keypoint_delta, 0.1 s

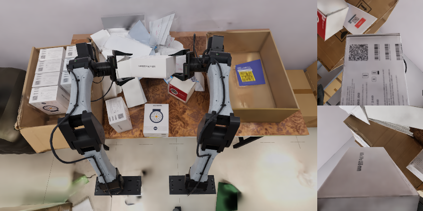R 49 596 457, -88 36 30, 5 70 -71, 75. L -131 606 455, 91 28 31, -3 -71 71, 97. Camera 881, -1 91 41, 100 1 0

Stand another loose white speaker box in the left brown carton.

R500500500502529471498471529 L523508513495500509498505502
